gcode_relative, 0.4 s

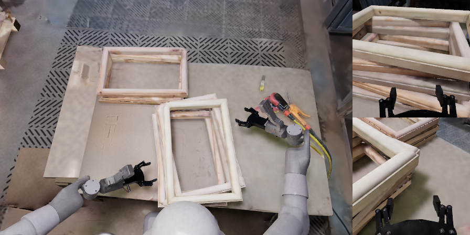R 607 -264 174, 54 71 -46, 79 -61 -1, 71. L 311 154 176, 40 -84 -37, -90 -43 0, 71. Camera 64 34 1314, 41 2 -91, 5 -100 0

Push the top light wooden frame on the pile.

T1 G91 G1 X0.4 Y-1.2 Z-0.3 A-0.4 B0.1 C0.0 S70.6
T2 G91 G1 X0.6 Y-3.8 Z-2.3 A-0.1 B-0.1 C-0.2 S70.6
